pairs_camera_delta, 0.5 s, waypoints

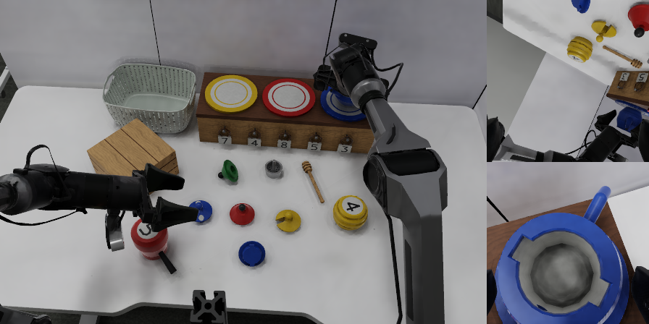R 238 -161 1064, 22 7 97, 93 28 -23, 99. L -105 64 828, 91 11 40, -32 -44 84, 99. Camera 891, 0 -61 -79

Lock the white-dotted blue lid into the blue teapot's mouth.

R: position x=-9 y=-1 z=-37 rotation rx=+0.2 ry=-0.3 rz=-0.1 grip=+1 | L: position x=+48 y=+14 z=+43 rotation rx=-7.6 ry=-13.2 rz=-6.5 grip=-10
